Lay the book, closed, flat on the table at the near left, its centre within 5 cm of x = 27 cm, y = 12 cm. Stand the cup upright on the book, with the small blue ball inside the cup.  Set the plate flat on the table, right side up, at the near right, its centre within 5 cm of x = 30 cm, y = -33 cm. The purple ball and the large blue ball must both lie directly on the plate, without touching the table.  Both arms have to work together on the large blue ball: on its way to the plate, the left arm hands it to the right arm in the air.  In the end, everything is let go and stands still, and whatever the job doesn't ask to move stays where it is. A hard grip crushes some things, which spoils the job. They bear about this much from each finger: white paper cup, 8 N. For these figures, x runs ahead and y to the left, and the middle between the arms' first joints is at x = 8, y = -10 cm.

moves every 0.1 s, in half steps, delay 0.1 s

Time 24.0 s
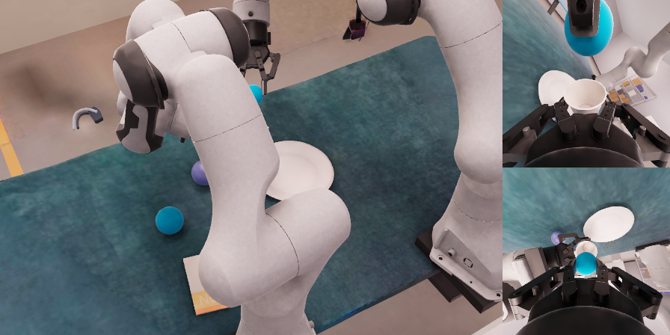C547 R498734526501561421600496498037e567644497 L503754504595525483510421439064e468646443

L498486503
L499494502
hold
hold
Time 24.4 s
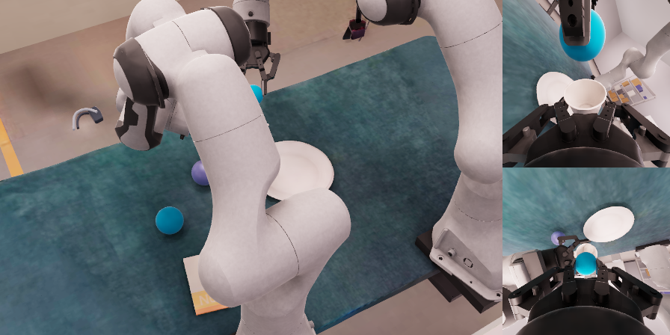C547 R498734526501561421600496498037e567644497 L502752504595525483510421439064e468645443

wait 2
R500506491
R501512482
R500524463
R500530452
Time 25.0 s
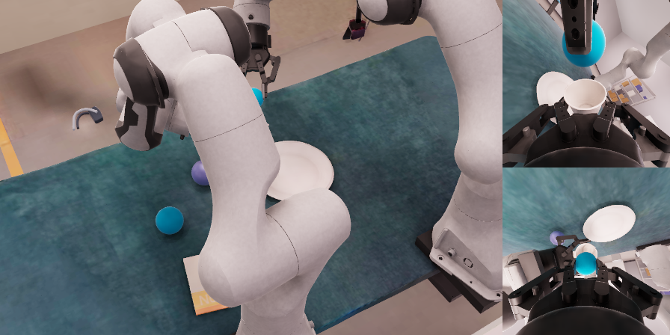C547 R498736524501561421600496498037e567643496 L502752505595525483510421439064e468645443

R502530453
R501526462
R501518478
R500514484
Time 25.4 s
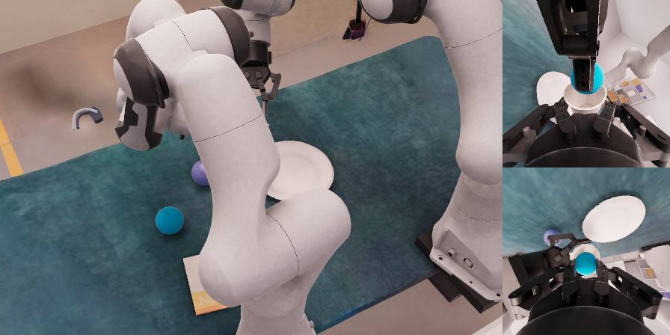C547 R498742515501561421600496498037e567640492 L502752505595525483510421439064e468645443

R499506493500500500521
R499502497500500500521
R499500502500500500521
R499500502500500500514
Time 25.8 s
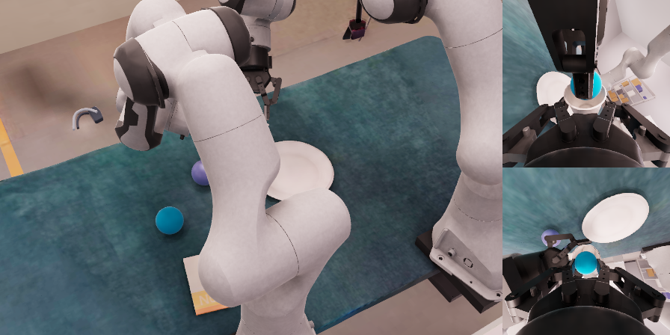C547 R498743514501561421600496498049e567640492 L502752505595525483510421439064e468645443

hold
hold
hold
hold
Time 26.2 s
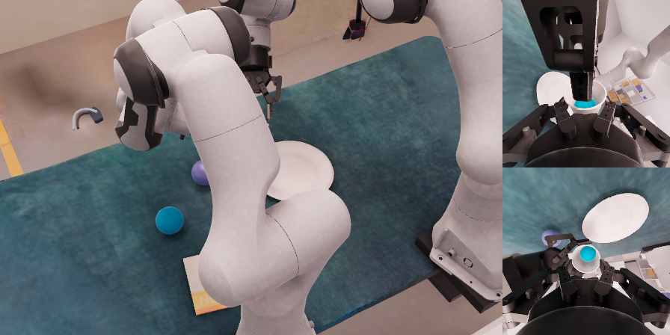C547 R498743514501561421600496498059e567640492 L502752505595525483510421439064e468645443

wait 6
R500488509
R500476521
R499460534
R500454541
